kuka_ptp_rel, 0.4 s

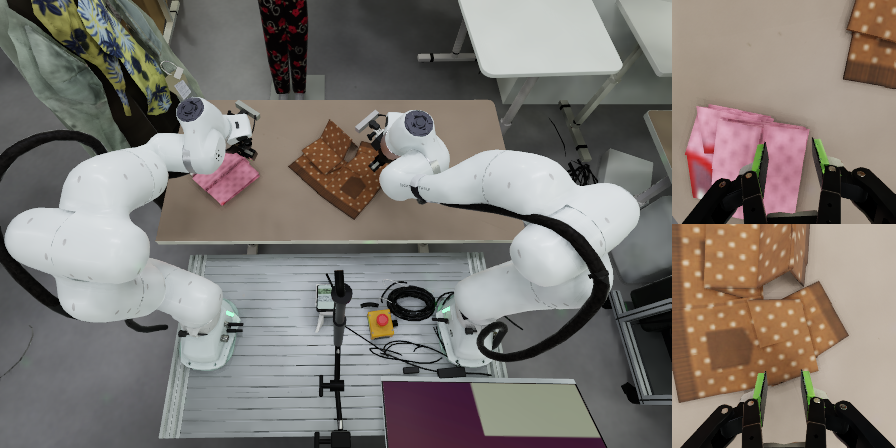R joints 21 -14 14 -147 -1 155 -9, 445 -136 117, 35 16 -92, 68 -72 14, 40. L joints -18 -19 9 -151 -3 152 23, 477 295 115, 32 -15 -93, -49 -87 -3, 50. Camera -258 16 1129, 43 -1 -90, -1 -100 1

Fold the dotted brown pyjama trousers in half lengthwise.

R: PTP_REL {A1 1.71, A2 6.06, A3 4.14, A4 7.38, A5 -1.51, A6 -8.41, A7 5.21}
R: GRIP(39.3)
L: PTP_REL {A1 2.69, A2 0.72, A3 3.70, A4 5.43, A5 1.22, A6 -12.12, A7 3.89}
L: GRIP(39.5)
